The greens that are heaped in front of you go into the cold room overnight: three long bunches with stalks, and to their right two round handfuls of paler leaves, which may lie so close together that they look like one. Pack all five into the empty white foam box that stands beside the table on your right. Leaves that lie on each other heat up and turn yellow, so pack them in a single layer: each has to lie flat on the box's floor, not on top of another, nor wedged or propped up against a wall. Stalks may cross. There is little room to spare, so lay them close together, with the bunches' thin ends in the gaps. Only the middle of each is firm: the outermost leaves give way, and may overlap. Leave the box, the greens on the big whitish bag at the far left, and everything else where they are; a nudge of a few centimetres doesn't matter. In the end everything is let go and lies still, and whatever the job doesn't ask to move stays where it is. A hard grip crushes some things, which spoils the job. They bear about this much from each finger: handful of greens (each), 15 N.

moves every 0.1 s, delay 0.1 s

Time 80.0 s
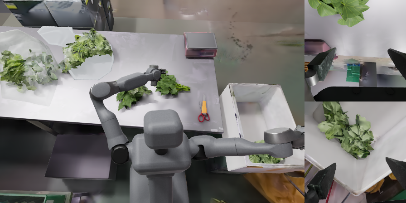C562 R722763311503600497563500577087e633680290 L508764463514572568401507513088e421694365

L446493500498488488500e461500476
L440493497498486486500e458502470
L434493494498484484500e455504465
L432494490498483482500e454507459
L430494486499482481500e454510454
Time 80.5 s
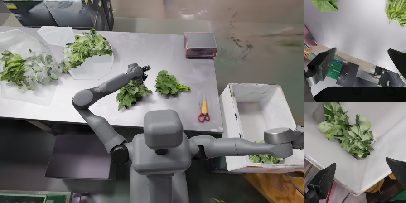C562 R722763311503600497563500577087e633680290 L474762462515572568408535483088e398697348

L430496481499481479500e455515448
L431498476499480477500e458520444
L433500472500479476500e461524439
L437502469501479475500e466529436
L441506465501478474500e472535434
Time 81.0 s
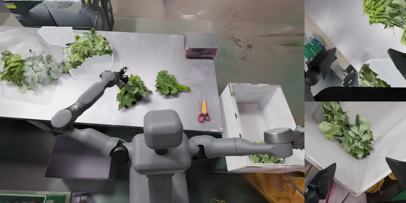C562 R722763311503600497563500577087e633680290 L441761452518567572438565455088e378706323

L446508462501478473500e479540433
L454510460501478472500e486544432
L460512459502478471500e494547434
L468514459502479470500e502550435
L475515460502480470500e509552439
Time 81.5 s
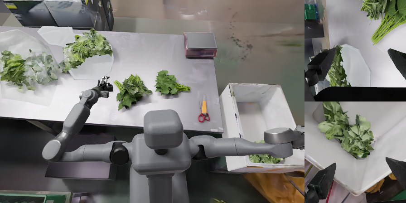C562 R722763311503600497563500577087e633680290 L414767433520557580501581442088e368728289

L482515462502481471500e517554444
L491516464502482471500e523556450
L497515466502483471500e529554455
L503514469502485472500e534552460
L508513472501486473500e537549466
